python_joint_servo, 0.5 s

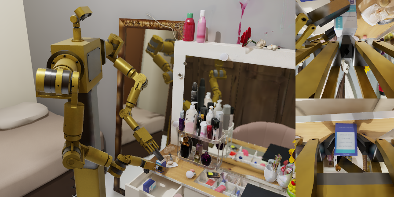R joints -98 89 86 -64 78 29 80, 415 -41 143, 47 68 -57, -82 57 0, 46. L joints 31 94 58 -72 7 62 41, 418 -35 203, 68 -47 -57, 57 82 0, 0. Camera 479 -1436 1104, -9 93 -34, 99 10 0
right.servo_j([-1.717, 1.556, 1.494, -1.117, 1.365, 0.499, 1.403])
right.gripper.move(0.046)
left.servo_j([0.547, 1.641, 1.009, -1.258, 0.125, 1.085, 0.708])
left.gripper.move(0.000)

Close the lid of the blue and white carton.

right.servo_j([-1.719, 1.558, 1.493, -1.116, 1.374, 0.496, 1.391])
right.gripper.move(0.042)
left.servo_j([0.551, 1.646, 1.011, -1.240, 0.123, 1.072, 0.708])
